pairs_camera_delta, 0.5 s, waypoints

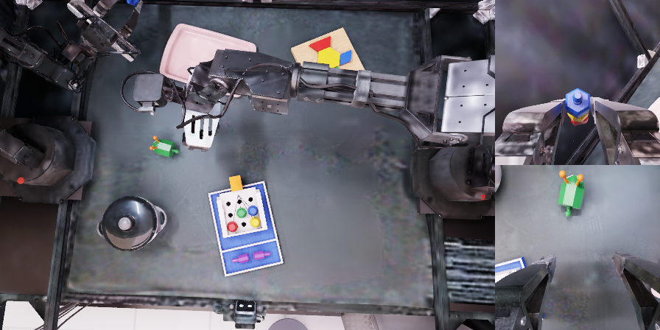R -109 -76 615, -39 24 89, 3 -96 27, 59. L -250 -361 648, 61 -79 9, 65 56 51, 26. Camera 708, 0 -15 -99

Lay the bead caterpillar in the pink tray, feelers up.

R: position x=-55 y=+22 z=+26 rotation rx=+6.5 ry=-3.2 rz=+11.7 grip=+1 | L: position x=+0 y=+0 z=+0 grip=-11
